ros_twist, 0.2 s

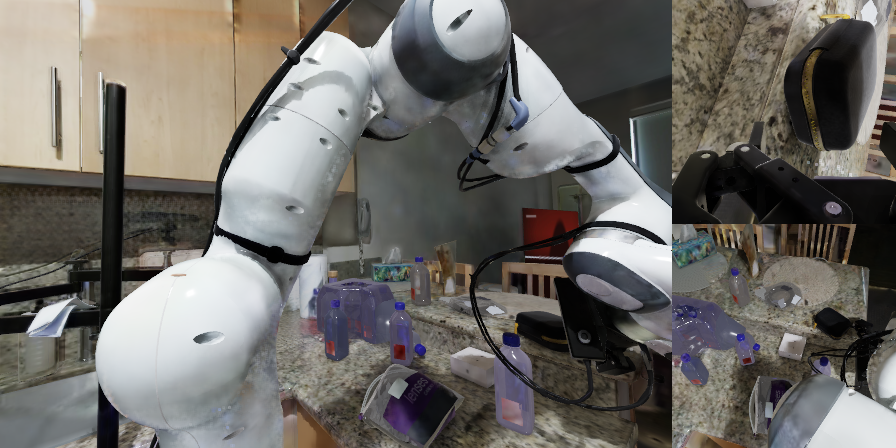R 676 -150 165, 66 54 -52, 46 25 85, 85. Camera -80 -289 404, 61 79 3, 79 -61 -3

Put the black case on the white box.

twist: {linear: {x: -0.007, y: 0.024, z: -0.010}, angular: {x: 0.11, y: -0.32, z: 0.22}}
gripper: {position: 0.085}
